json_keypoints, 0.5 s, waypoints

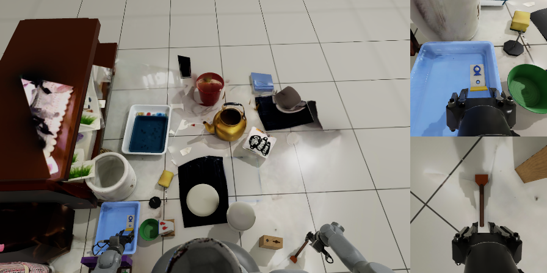R 194 -576 45, 0 0 -100, 73 68 0, 24. L 296 432 27, 57 -1 -82, -1 -100 0, 52. Camera 66 -1 1542, 48 -2 -88, -4 -100 0
{"right": {"points": [193.4, -576.3, 165.3, 177.4, -590.9, 45.3, 209.8, -560.8, 45.4]}, "left": {"points": [227.5, 432.9, 125.4, 295.5, 395.8, 26.9, 296.4, 467.9, 26.7]}}

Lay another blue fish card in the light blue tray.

{"right": {"points": [193.4, -576.3, 165.3, 177.4, -591.0, 45.2, 209.7, -560.9, 45.3]}, "left": {"points": [178.2, 445.0, 218.7, 246.2, 408.1, 120.3, 247.1, 479.8, 120.1]}}
